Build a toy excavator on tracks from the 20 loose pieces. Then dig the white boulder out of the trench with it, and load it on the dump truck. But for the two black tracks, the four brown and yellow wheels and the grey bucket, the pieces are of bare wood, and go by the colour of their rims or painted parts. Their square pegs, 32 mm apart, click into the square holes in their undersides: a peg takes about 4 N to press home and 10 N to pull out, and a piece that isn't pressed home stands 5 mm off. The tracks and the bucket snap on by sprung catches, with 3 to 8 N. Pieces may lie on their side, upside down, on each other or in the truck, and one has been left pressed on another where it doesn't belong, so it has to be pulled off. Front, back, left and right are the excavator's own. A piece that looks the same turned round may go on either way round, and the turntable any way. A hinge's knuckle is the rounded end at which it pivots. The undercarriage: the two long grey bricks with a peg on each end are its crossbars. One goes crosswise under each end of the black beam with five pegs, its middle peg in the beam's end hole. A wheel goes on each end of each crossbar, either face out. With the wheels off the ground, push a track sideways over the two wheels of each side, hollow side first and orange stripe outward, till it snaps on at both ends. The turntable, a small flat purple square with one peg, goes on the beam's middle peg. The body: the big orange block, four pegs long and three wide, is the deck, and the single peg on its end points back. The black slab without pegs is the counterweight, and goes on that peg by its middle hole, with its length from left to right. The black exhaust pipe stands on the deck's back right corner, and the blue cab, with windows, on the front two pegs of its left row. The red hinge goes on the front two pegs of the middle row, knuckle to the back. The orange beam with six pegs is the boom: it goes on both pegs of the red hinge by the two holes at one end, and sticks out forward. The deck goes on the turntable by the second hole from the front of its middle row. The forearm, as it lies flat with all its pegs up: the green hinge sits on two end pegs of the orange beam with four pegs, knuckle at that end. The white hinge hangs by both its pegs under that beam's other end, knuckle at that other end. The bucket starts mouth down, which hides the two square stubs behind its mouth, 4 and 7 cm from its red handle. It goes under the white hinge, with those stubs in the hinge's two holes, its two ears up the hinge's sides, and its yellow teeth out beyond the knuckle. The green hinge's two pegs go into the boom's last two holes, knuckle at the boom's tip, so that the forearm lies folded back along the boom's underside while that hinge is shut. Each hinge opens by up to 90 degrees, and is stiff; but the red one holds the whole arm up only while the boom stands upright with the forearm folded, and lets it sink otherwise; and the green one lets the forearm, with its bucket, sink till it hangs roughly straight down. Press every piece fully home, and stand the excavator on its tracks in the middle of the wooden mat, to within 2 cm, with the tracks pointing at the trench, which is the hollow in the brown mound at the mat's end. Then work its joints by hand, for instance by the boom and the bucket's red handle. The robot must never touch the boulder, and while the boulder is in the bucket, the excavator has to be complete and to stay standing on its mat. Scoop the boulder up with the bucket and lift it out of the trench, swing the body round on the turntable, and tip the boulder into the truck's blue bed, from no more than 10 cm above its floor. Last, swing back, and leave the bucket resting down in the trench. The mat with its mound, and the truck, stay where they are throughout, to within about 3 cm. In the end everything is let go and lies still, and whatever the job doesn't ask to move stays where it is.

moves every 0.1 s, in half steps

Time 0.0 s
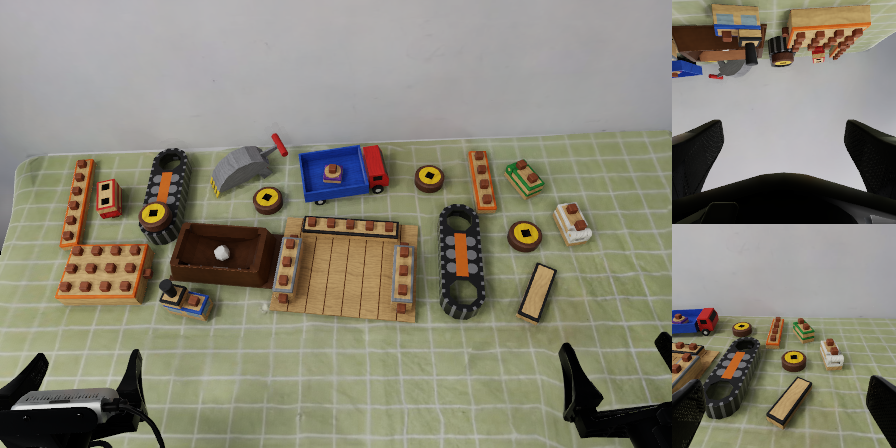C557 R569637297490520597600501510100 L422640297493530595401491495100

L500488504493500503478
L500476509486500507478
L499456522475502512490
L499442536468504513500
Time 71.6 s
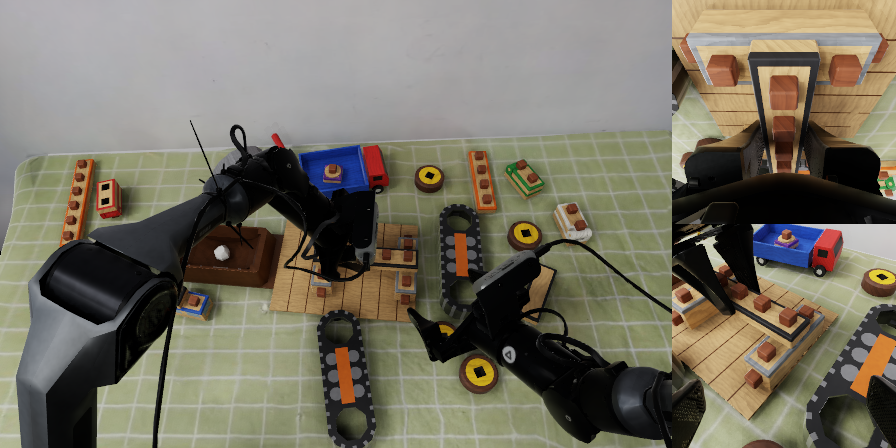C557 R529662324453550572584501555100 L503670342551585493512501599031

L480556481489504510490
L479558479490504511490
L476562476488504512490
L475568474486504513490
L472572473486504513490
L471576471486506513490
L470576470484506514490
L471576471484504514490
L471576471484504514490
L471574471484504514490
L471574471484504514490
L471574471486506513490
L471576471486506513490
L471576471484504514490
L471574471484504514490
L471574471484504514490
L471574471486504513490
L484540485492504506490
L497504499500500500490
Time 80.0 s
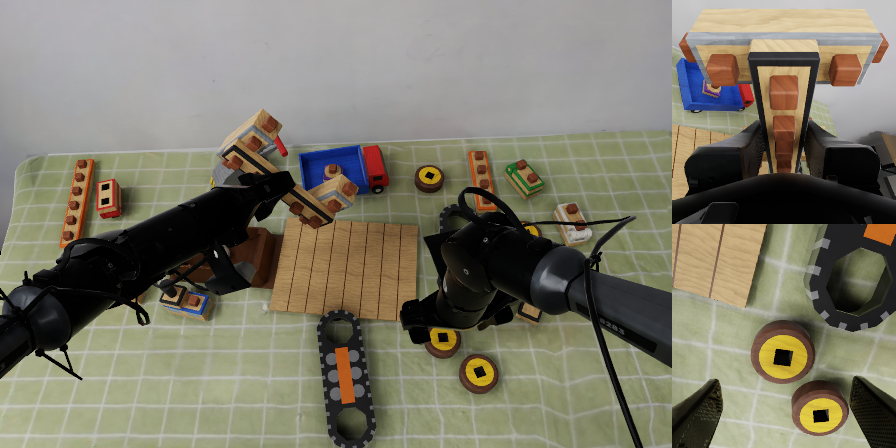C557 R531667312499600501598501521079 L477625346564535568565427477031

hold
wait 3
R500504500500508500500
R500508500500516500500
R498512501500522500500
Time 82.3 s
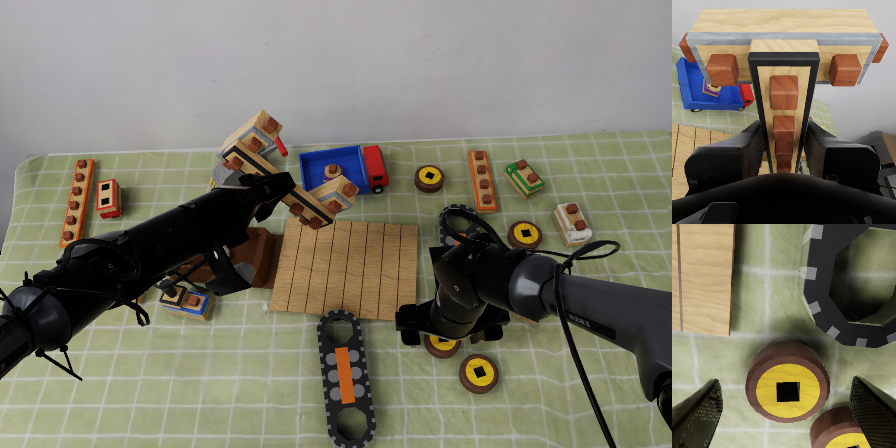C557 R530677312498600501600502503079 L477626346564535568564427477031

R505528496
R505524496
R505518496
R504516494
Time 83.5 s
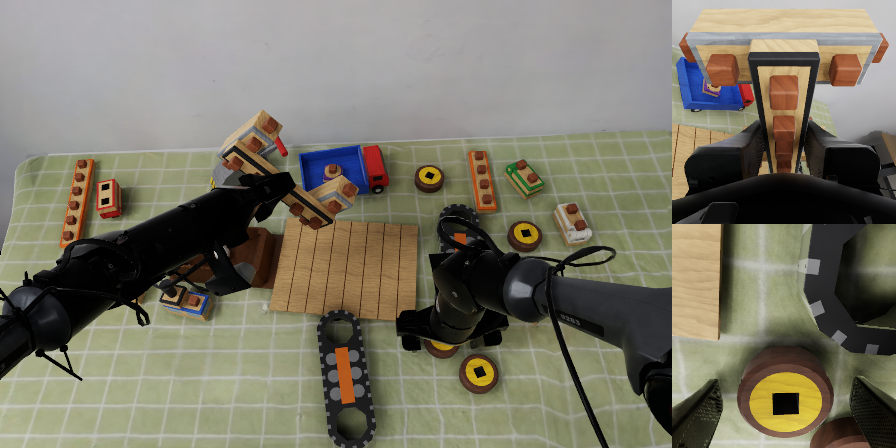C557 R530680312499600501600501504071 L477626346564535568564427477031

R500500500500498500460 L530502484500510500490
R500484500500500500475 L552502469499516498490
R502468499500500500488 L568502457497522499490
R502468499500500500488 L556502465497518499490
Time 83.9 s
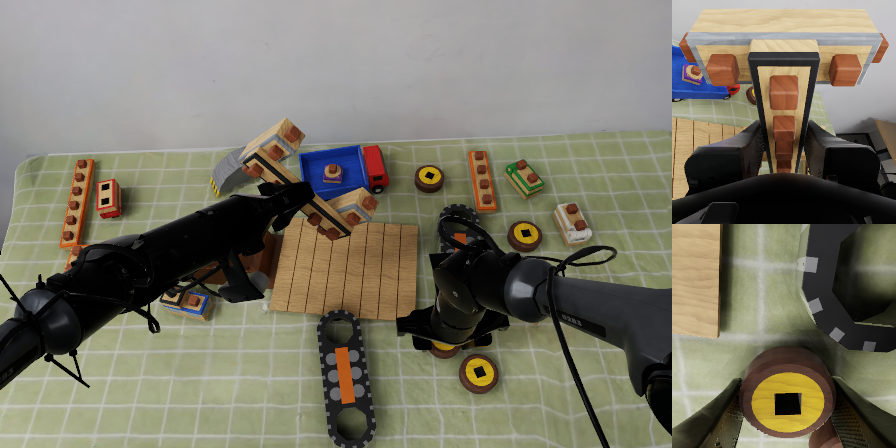C557 R531679311499600500600501503051 L485626341569536562562427472031

R504444494502504504488 L550502466499516498490
R507424486503508507490 L549500464499516498490
R507432486503508507490 L539500471499514498490
R512432474502512510490 L531500477499510498490
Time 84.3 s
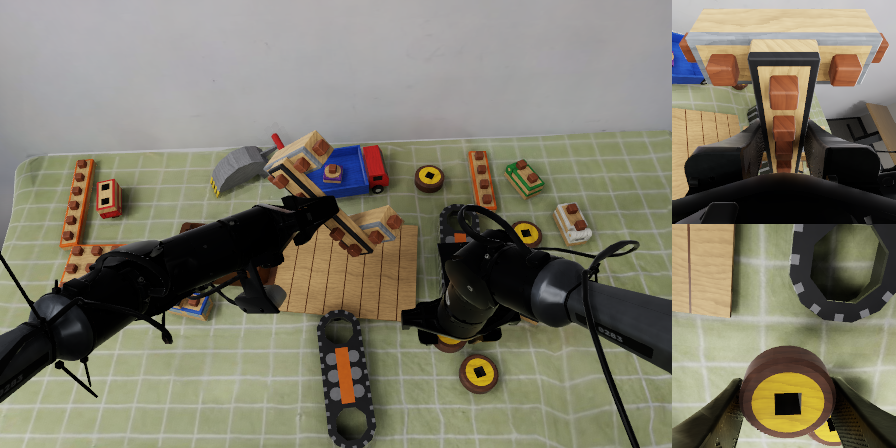C557 R531670310497600504600503502051 L491626336574535557560427467031

R518430463500516513490 L525502482499508498490
R520426458500518515490 L525502482497508499490
R515420462500522520490 L516502488
R509414467503526525490 L510502493
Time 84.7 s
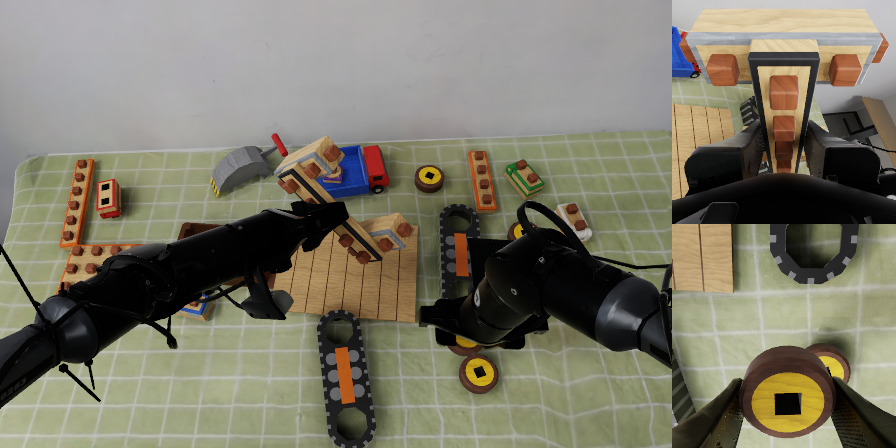C557 R534658306488599507599512493051 L494626334576535554559427466031

R504434476503520521490 L506500495
R495432485504522522490 L506500495
R489426490504524527490 L506500495
R485412496504528533490 L505500497
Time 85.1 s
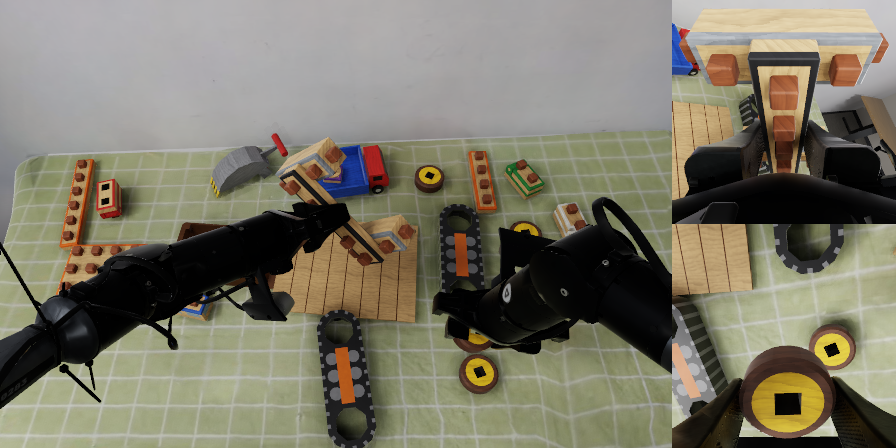C557 R534648304477597512595524481051 L495626334576536554558426466031

R480400505508528536490
R483426506506518528490
R482426508506518528490
R481418511507518530490
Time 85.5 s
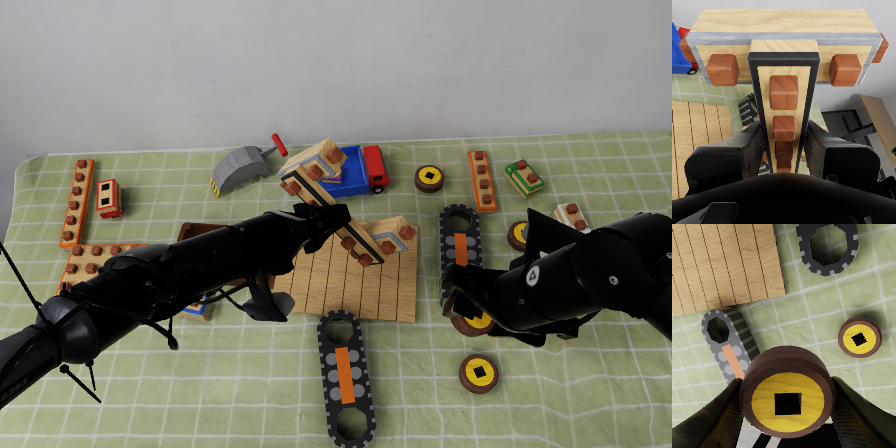C557 R531637306465592519588539471051 L495626334577536554558426466031

R482428508507514525490
R480424514508514527490
R477420522510516531490
R480430518508512527490
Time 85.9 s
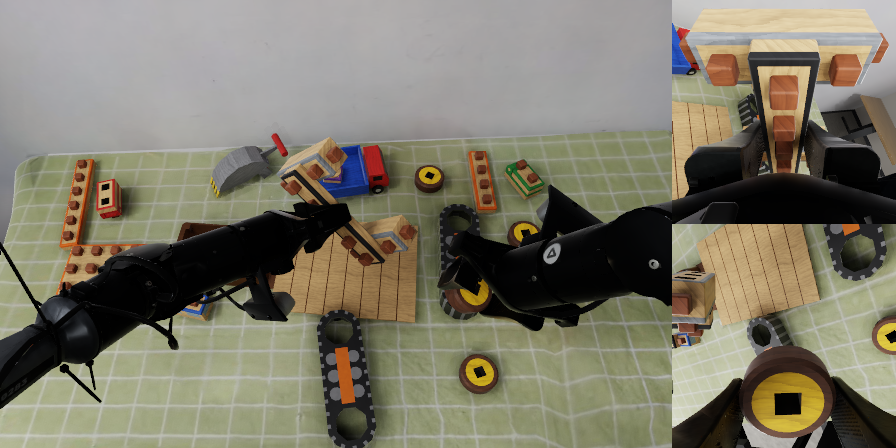C557 R529627309455586526579551466051 L495626334577536554558426466031

R475440536508512527490
R473448550510512526490
R471454560512510525490
R476466549509508520490
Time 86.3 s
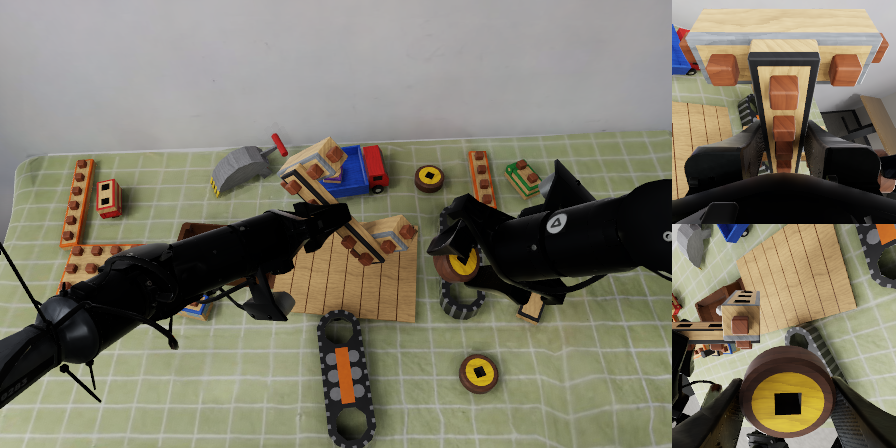C557 R525622315447579532570561462051 L495626334577535554558426466031

R479476541509506514490
R480482538508504512490
R480486538507504510490
R482488533507502510490
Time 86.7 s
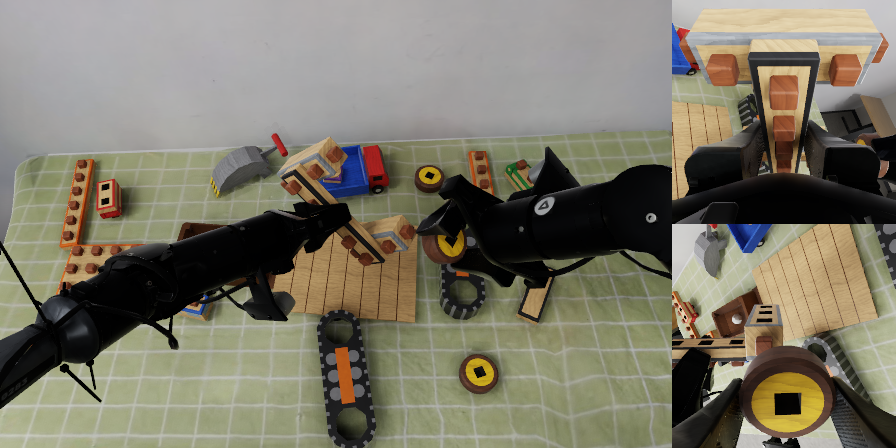C557 R523621321445576534566565462051 L495626334577536554558426466031

R486486526506502508490
R485488520506502508490
R486490518505502506490
R485494516504500505490
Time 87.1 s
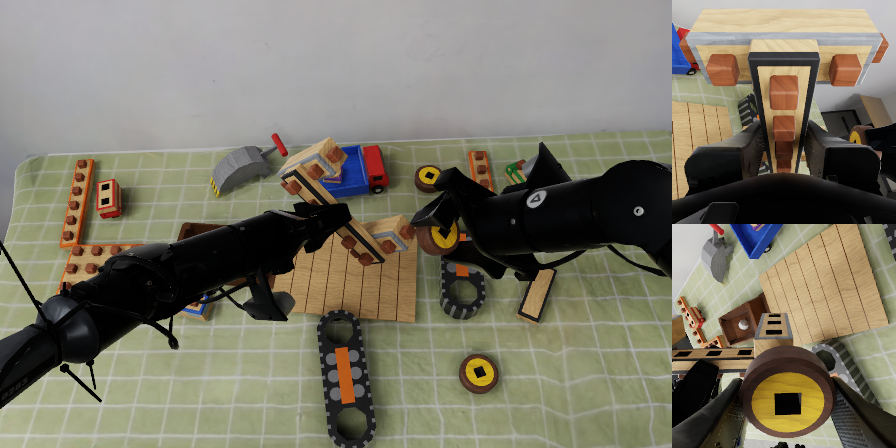C557 R521622323444575536564566461051 L495626334577536553558426466031

R484498512504500505490
R485496509504500505490
R487492506504498505490
R493494503
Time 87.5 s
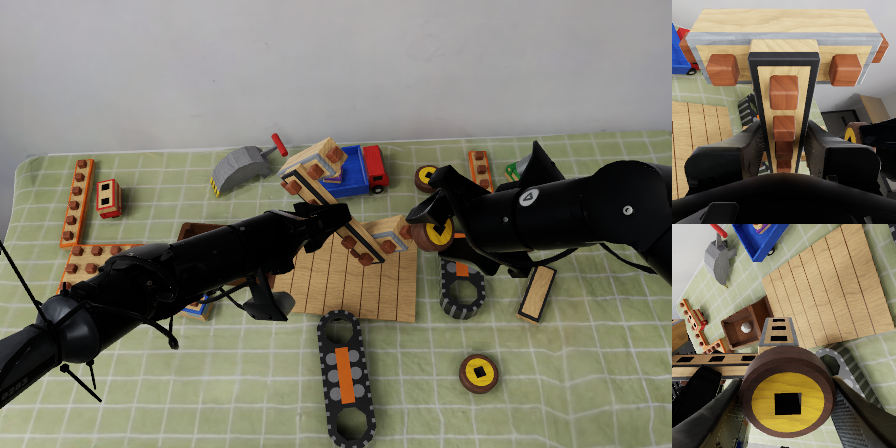C557 R520623325444574537564567462051 L495626334577536553558426466031

R494494501
R494494501
R494494501
R496494502
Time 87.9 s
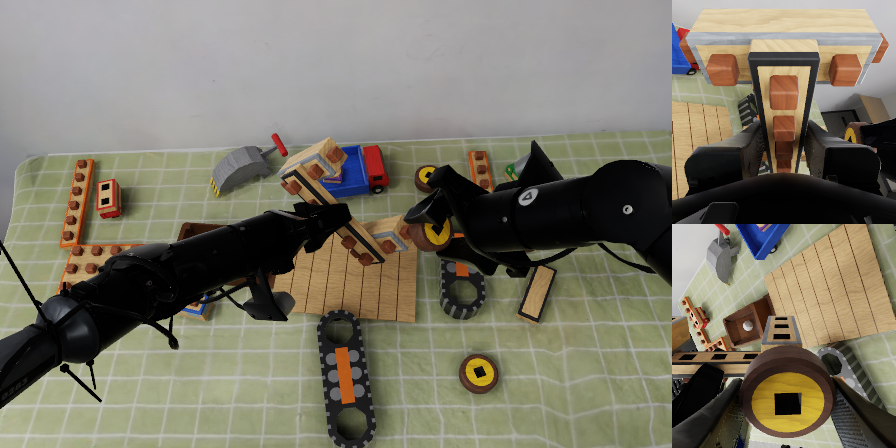C557 R520622325443573537563568463051 L495626334577536553558426466031

R498496501
R498496501
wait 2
R495502504
R492506506497500499490
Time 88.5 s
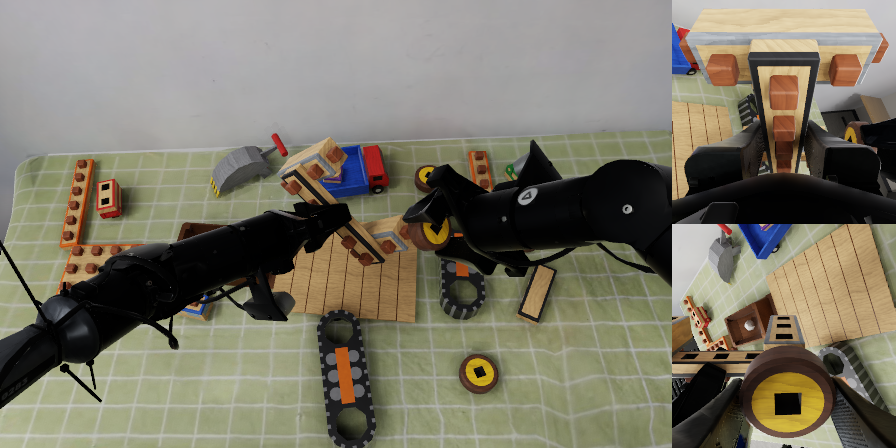C557 R519622325443573537563568463051 L495626334577536553558426466031

R490508507
R488508508
R488508508498500501490
R489508510
